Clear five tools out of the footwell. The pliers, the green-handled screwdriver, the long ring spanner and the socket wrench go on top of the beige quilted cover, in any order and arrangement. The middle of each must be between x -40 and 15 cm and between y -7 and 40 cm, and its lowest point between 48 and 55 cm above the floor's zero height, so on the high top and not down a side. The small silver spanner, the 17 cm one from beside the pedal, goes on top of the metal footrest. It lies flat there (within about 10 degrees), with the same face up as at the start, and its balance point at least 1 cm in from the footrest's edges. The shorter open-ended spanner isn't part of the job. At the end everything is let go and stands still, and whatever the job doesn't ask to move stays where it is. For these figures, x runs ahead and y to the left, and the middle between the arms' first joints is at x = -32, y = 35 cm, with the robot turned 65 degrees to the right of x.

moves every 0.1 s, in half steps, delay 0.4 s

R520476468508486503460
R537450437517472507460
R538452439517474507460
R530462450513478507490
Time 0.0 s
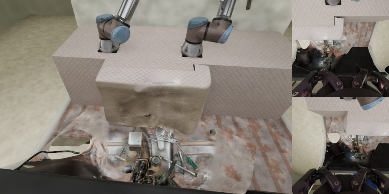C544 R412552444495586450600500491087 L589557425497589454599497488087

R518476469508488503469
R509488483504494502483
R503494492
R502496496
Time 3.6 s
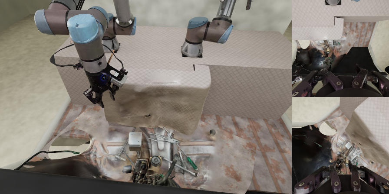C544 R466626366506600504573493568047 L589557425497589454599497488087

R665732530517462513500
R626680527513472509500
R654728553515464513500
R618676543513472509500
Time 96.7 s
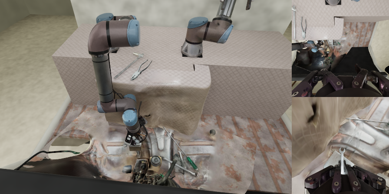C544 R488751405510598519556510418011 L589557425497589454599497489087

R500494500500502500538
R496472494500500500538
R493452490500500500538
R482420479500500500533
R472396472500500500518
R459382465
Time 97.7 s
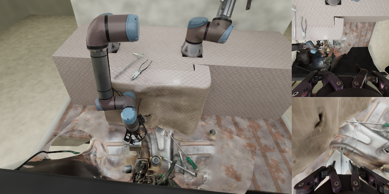C544 R487745404510598520556511418049 L589557425497589454599497489087

R489478493
R494490496
hold
R502504502
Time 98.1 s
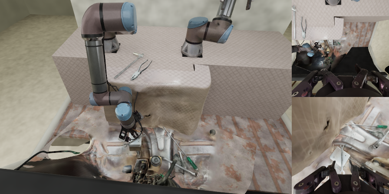C544 R481731400510598520556511418049 L589557425497589454599497489087

R504508502
R504508502
R504508502
R504508504
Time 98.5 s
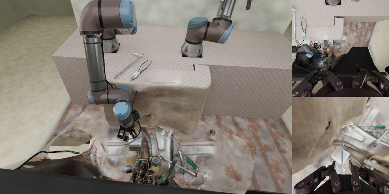C544 R480728399510598519556511418049 L589557425497589454599497489087

R502504502
hold
hold
hold
hold
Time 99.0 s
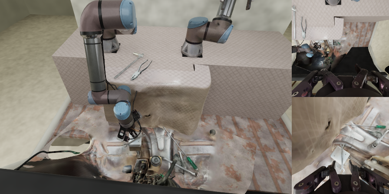C544 R480729399510598519556511418049 L589557425497589454599497489087

L489476465508486505460
L477450430517474511460
L479452431517474511460
L482462445513480509490
L489478467508488505460
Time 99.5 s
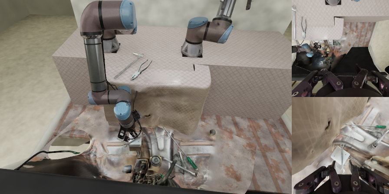C544 R480730399510598519556511418049 L589557425497589454599497489087

L495490482504494504476
L497494492502496502489
L500498496500498500489
L500498498500498500495
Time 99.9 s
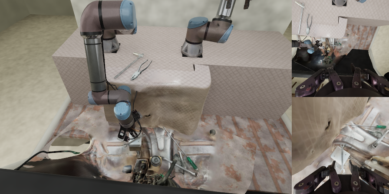C544 R480729399510598520556511418049 L586552418498591459600502498054

hold
hold
hold
hold
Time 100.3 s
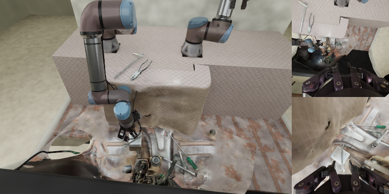C544 R480729399510598519556511418049 L586551416497592461600503500036

L496504496
L489510483502498502500
L475522462504494506500
L459540433507488510500
L441558404511484515500
L425580377513478519500
L409606354518472521500
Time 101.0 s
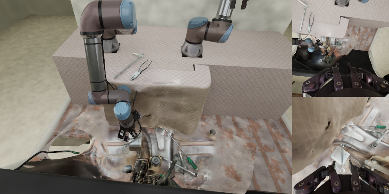C544 R480729399510598519556511418049 L585551415498592461600503501035

L397634335520468525500
L388666322524462526500
L413636360518470521500
L409662354522466520500
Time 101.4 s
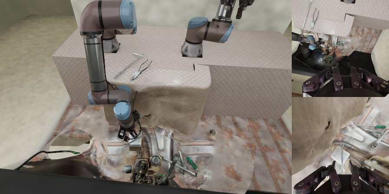C544 R480729399510598519556511418049 L579557405495593464599508507035

L405692351524464522500
L425660383519470519500
L418700374524466520500
L414738374526460522500
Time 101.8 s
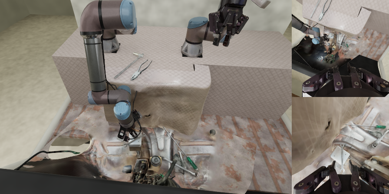C544 R480729399510598519556511418049 L566574385490595471596516522035

L432696401521468516500
L428738399525462518500
L429774407530458520500
L444726428523466516500
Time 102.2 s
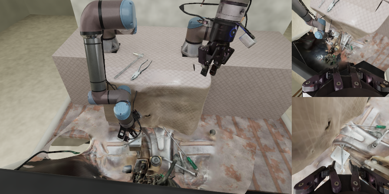C544 R480729399510598519556511418049 L556595370486597479591521536035

L443766436527462518500
L461698459519472513500
L459740465525466514500
L460780479529462516500
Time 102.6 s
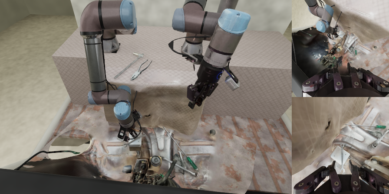C544 R480729399510598519556511418049 L547623357481597486582523552035

L471732486523468512500
L472766500527464514500
L477786518529460514500
L483730519525468510500
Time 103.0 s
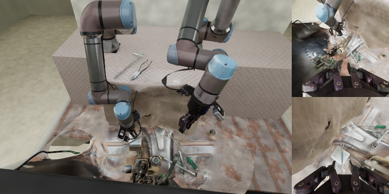C544 R480729399510598519556511418049 L541651351476597493572522565035

L487748537527466510500
L492754553527466510500
L495700544523472508500
L500708558523472508500
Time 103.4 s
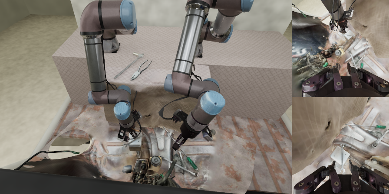C544 R480729399510598519556511418049 L537683350471596500560518578035

L503704566523472506500
L506702574523472506500
L508688576523474506500
L507658568518478505500
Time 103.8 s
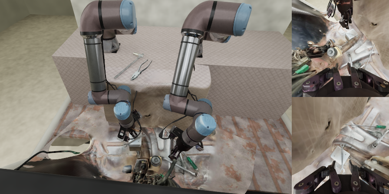C544 R480729399510598519556511418049 L535712355467594506549511587035

L508616554514484505500
L507574536510488503500
L506544522506494502500
L503522512
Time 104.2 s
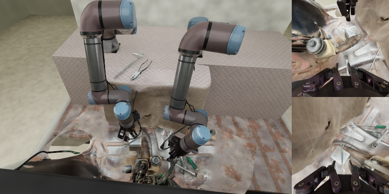C544 R480729399510598519556511418049 L535735363464593511539504592035

L502512506
L502506502
L502504502
hold
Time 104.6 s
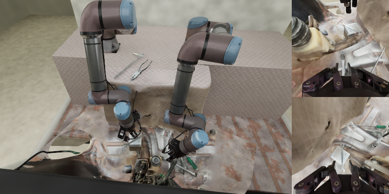C544 R480729399510598519556511418049 L536746368462592513534500594035

hold
hold
hold
hold
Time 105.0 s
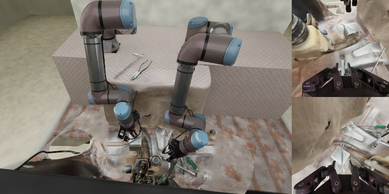C544 R480729399510598519556511418049 L536747369462592514533500594035

hold
L500508500
L500516500
L500522500
L500526500
L500526500500498500500
L500524500
L500522500
L500520502
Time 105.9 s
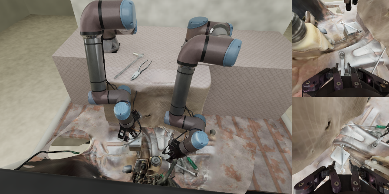C544 R480729399510598519556511418049 L536749369462591514533500594035

L500518502
L500516502
L500516500
L500514500
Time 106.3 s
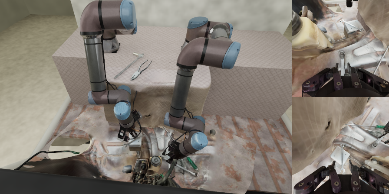C544 R480729399510598519556511418049 L536752369462591514533500595035

L500512500
L500512500
L500510500
L500510500
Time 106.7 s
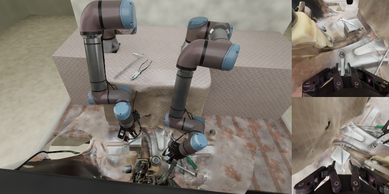C544 R480729399510598519556511418049 L536754369462591513532500595035

L500508500
L500508500
L500508500
L500508500
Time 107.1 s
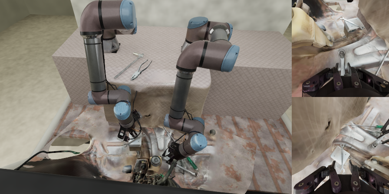C544 R480729399510598519556511418049 L536755369462591513532500595035

L500508500
L500508500
L500508500
L500508500
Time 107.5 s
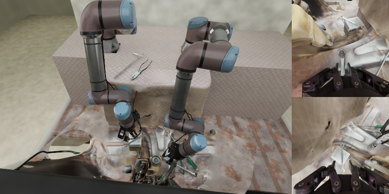C544 R480729399510598519556511418049 L537756369462591513532500595035

L500508500
L500506500
hold
hold
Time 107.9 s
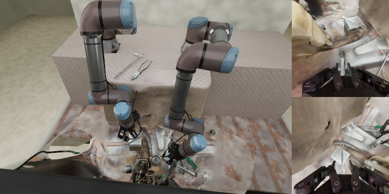C544 R480729399510598519556511418049 L537757369462591513532500595035

hold
hold
hold
L500500500500498500464
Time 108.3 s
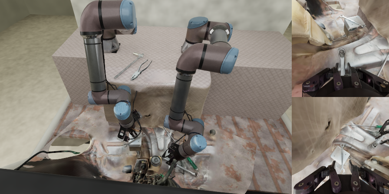C544 R480729399510598519556511418049 L537758369462591513532500595035

L500498500500498500464
L500498500500498500464
hold
L500500502500500500476
L500500500500500500485
L500498500500500500485
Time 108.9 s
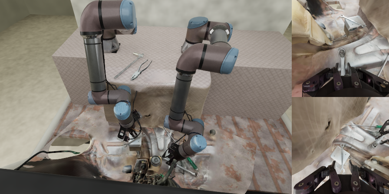C544 R480729399510598519556511418049 L537758369462591513532500595030

L500498500500500500485
L500498500
hold
L500500498
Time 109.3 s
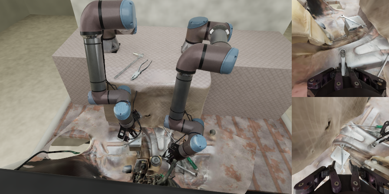C544 R480729399510598519556511418049 L537758369462591513531500595015

L498498498
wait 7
L503488492
L507476485
L509462483
L511450485
L509460489
L508472495
L506484498
L506492500
L504498502
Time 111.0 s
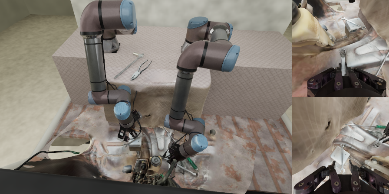C544 R480729399510598519556511418049 L537754367462591513532500595015

L504500502
hold
hold
hold
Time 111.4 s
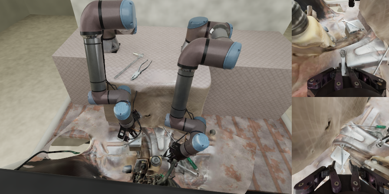C544 R480729399510598519556511418049 L537751367462591513532500595015

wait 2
L500476504500500498490
L499448508
L498410522500498494490
L492378533499496492490
L488358551499496490490
L487344561497494488490
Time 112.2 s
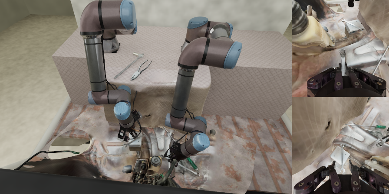C544 R480729399510598519556511418049 L538751367462591513531499595015

L483338571497494488490
L484336579497492488490
L487374561499494490490
L487376565499494490490
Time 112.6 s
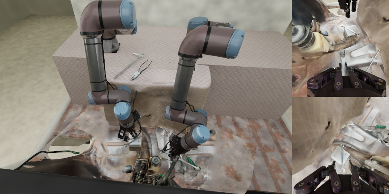C544 R480729399510598519556511418049 L538737371465593513530499595015

L487374567499494490490
L486362577499494488490
L484350583499492488490
L483344590499492486490
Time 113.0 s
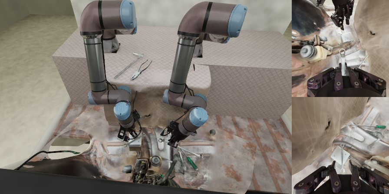C544 R480729399510598519556511418049 L536719379469594511527498596015

L483342594497492486490
L485380573497494490490
L487380573497494490490
L486378575497494490490
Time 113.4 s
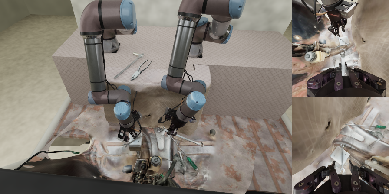C544 R480729399510598519556511418049 L534705386472596510525497597015

L484366583499492488490
L483356592499492488490
L483350596499492488490
L483348600497492488490
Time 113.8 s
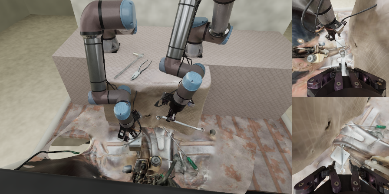C544 R480729399510598519556511418049 L532688396477597508522497598015

L484348602497490488490
L488386579497492490490
L488386581497492490490
L486386585497492490490
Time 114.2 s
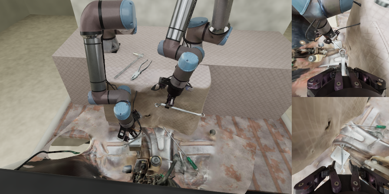C544 R480729399510598519556511418049 L530669407482598507518496598015

L483376598497492488490
L486402579499494490490
L490432557500496494490
L494462533
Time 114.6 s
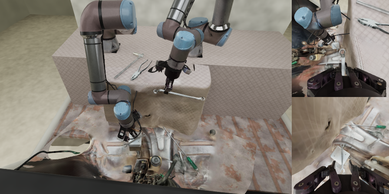C544 R480729399510598519556511418049 L528653418486599505514497599015

L497482516
L499492508
L498496504
hold
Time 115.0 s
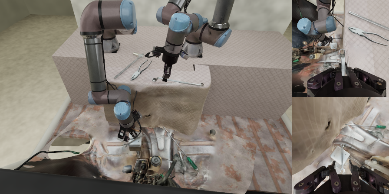C544 R480729399510598519556511418049 L527641427489599504512497599015

hold
hold
hold
hold
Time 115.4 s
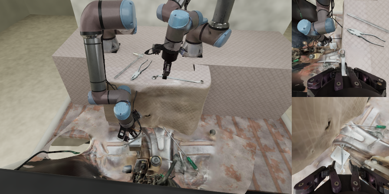C544 R480729399510598519556511418049 L526639429490599504511497599015

L484522533498500498490
L459554597494498498490
L452570632494498500490
L458560615494498500490
L474542582
L487522547
L494510523
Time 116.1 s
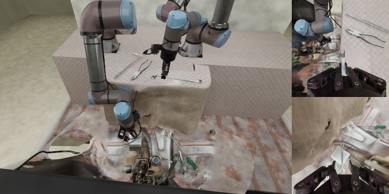C544 R480729399510598519556511418049 L524642433490599504511498599015

L497504510
L498502504
hold
hold
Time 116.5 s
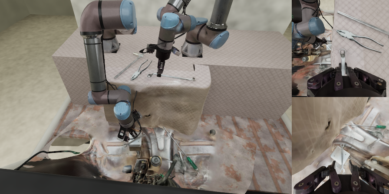C544 R480729399510598519556511418049 L520648445490600502510499599015

L502498496
L502498496
L502498496
hold
